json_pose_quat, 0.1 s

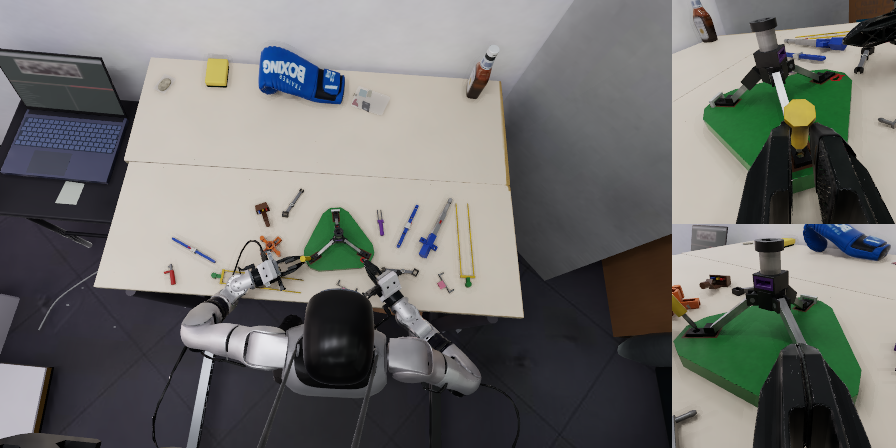R 238 -67 68, 78 62 -8, 63 -78 0, 0. L 234 111 67, 45 -89 -7, -88 -44 -16, 10. Camera -13 14 1079, 33 1 -94, 6 -100 1
{"right": {"position": [0.238, -0.067, 0.068], "rotation": [0.224, -0.693, -0.245, -0.640], "gripper": 0.000}, "left": {"position": [0.234, 0.111, 0.067], "rotation": [0.307, 0.590, -0.432, 0.610], "gripper": 0.010}}

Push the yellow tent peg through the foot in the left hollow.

{"right": {"rotation": [0.224, -0.693, -0.244, -0.641]}, "left": {"position": [0.235, 0.109, 0.060], "rotation": [0.306, 0.589, -0.436, 0.607], "gripper": 0.000}}
